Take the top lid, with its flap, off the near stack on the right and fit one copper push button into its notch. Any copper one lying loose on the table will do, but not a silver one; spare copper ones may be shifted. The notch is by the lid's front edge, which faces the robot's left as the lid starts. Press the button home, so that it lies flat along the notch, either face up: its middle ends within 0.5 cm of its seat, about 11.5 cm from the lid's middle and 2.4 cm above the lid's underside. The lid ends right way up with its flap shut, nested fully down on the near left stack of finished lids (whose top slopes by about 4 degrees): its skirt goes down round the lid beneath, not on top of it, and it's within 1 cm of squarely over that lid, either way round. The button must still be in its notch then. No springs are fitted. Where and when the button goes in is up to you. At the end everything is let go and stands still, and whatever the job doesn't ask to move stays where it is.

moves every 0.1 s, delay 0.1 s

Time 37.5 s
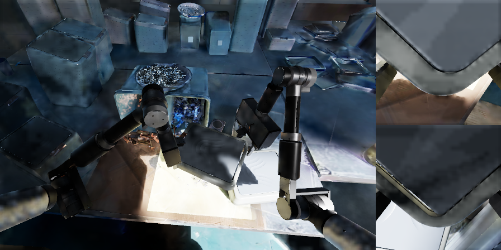C548 R553637350490599498469499595073e571626291 L486639337509600503532500405069e413615309 E500548

L502499500 B507514521
L502499500 B507514521
L503499500 B507514521
L502499500 B507513522
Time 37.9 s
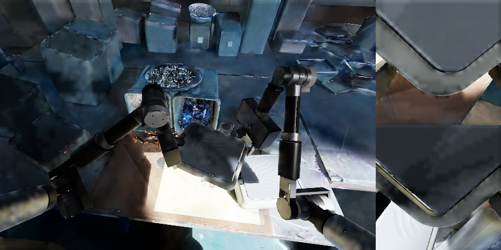C548 R553637350490599498469499595073e571626291 L486639337509600503532500405069e413615309 E500548

L502499500 B507513522
L503498500 B507513521
L502498500 B507513521
L502499500 B508514521
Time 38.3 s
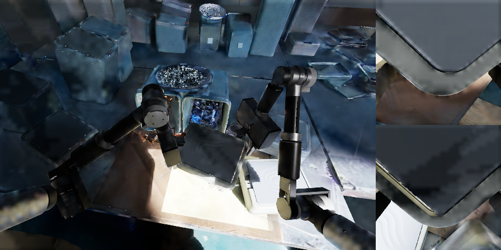C548 R553637350490599498469499595073e571626291 L486639337509600503532500405069e413615309 E500548

L502499499 B508514521
L502499500 B508514521
L503499500 B507514521
L502498500 B507513521
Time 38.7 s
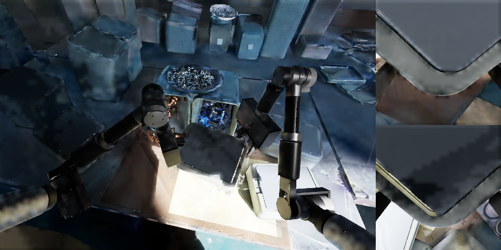C548 R553637350490599498469499595073e571626291 L486639337509600503532500405069e413615309 E500548

L502498500 B507513522
L502499500 B507513521
L502499500 B507513521
L503498500 B507513521
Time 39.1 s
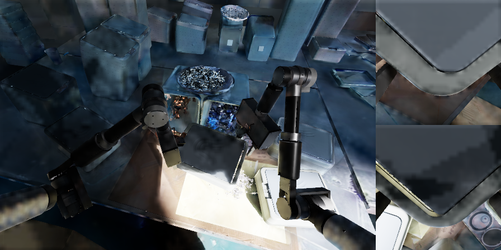C548 R553637350490599498469499595073e571626291 L486639337509600503532500405069e413615309 E500548

L502499500 B508513521
L502499500 B508513521
L502499500 B508514521
L502499500 B507514521
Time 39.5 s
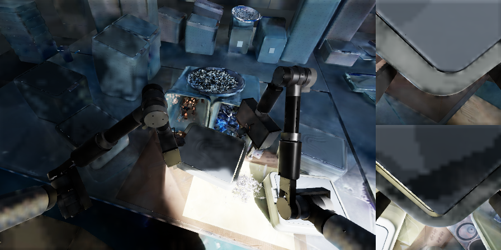C548 R553637350490599498469499595073e571626291 L486638337509600503532500405069e413615309 E500548

L503498500 B507514522
L502498500 B507513522
L502499500 B507513521
L502499500 B508513521
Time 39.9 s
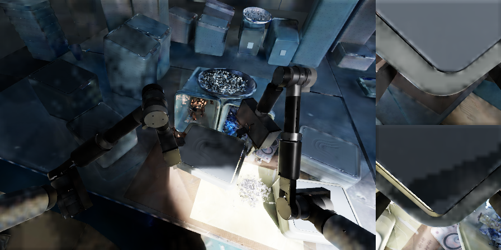C548 R553637350490599498469499595073e571626291 L486638337509600503532500405069e413615309 E500548

L502499500 B508513521
L502499500 B508513521
L502498500 B507513521
L503498500 B507513521
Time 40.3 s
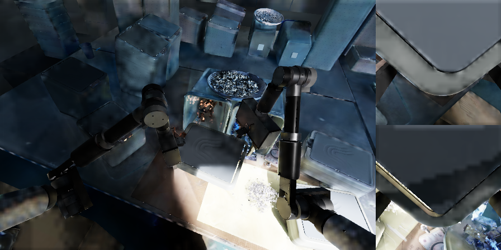C548 R553637350490599498469499595073e571626291 L486638337509600503532500405069e413615309 E500548

L502499500 B507513521
L502499500 B507513521
L503499500 B508514522
L502499500 B508514522
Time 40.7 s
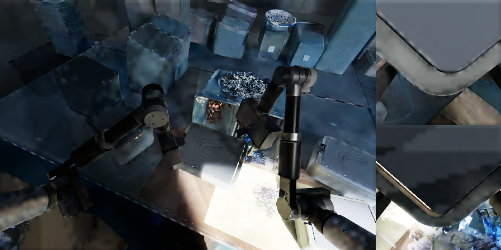C548 R553637350490599498469499595073e571626291 L486638337509600503532500405069e413615309 E500548

L502499500 B508514521
L502498500 B508513521
L502499500 B507513521
L503499500 B507513521
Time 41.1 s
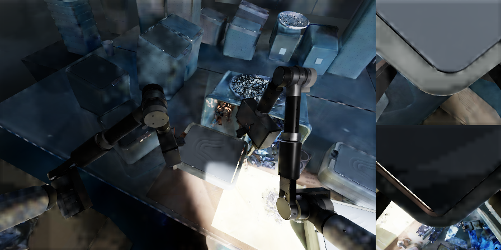C548 R553637350490599498469499595073e571626291 L486638337509600503532500405069e413615309 E500548

L502499500 B507513521
L502499500 B507513521
L502498500 B508513521
L502498500 B508513521
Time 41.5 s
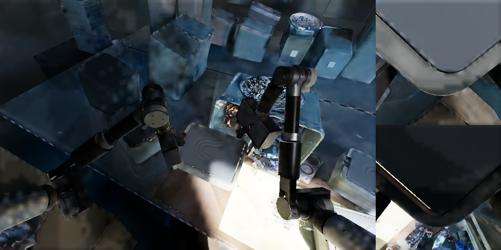C548 R553637350490599498469499595073e571626291 L486639337509600503532500405069e413615309 E500548

L503499500 B508513521
L502499500 B508513521
L502499500 B507513521
L503498500 B507513522
